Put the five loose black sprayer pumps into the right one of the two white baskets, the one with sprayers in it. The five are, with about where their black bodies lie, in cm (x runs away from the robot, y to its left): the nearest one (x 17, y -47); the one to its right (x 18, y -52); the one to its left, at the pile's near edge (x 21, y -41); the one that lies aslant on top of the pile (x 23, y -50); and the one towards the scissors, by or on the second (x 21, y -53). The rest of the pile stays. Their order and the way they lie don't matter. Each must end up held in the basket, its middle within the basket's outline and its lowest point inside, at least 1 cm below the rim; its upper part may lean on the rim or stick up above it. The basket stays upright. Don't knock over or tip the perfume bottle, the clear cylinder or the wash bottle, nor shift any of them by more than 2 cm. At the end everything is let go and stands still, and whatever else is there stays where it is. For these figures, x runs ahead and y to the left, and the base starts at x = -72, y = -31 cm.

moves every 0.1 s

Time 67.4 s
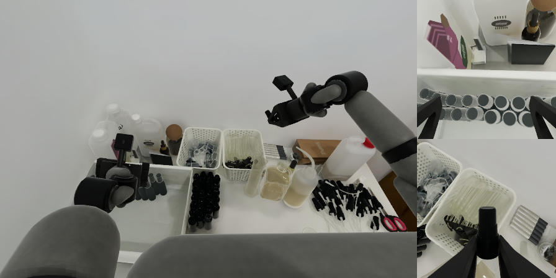C546 R553616380465581548588510547021e599577283 L441633348486566574598521500089e444605232

R462540523498506498500
R472551515495508495500
R479556510493510494500
R486556507493510493500
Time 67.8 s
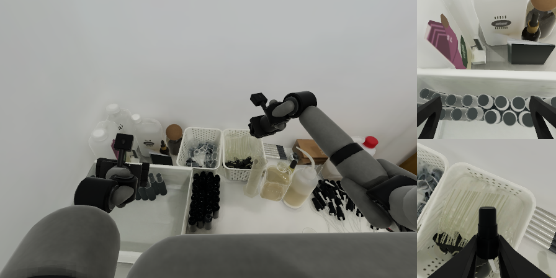C546 R544637386478587545594506535021e583584291 L441633348486566574598521500089e444605232

R488555504493510493500e455515510
R490546502494508494500e458512508
R488539500494507498500
R492527501496504499500
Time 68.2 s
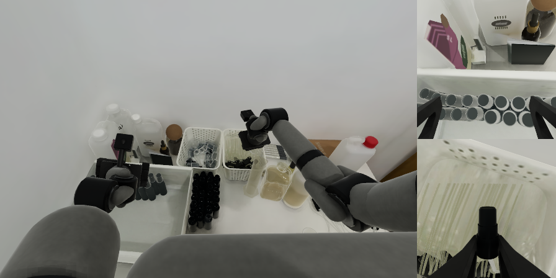C546 R542656386490592538597500524021e568587295 L441633348486566574598521500089e444605232

R497517502498503498500
R498502506e488500502
R497497505e492502500
R498499500
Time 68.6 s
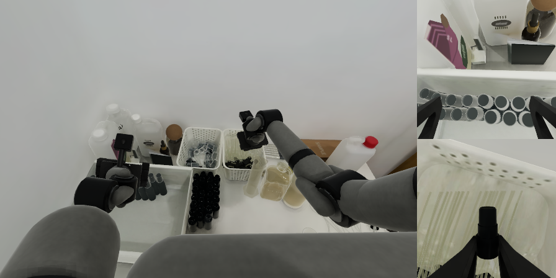C546 R541657389493591540597498522021e564587296 L441633348486566574598521500089e444605232

R498504495
R500504495
R500502497
hold
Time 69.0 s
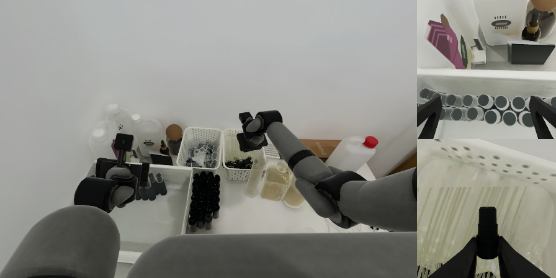C546 R541658388492592539597498522021e564588296 L441633348486566574598521500089e444605232

hold
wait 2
R500500500500500500514
R500500500500500500513
R500499500500500500508
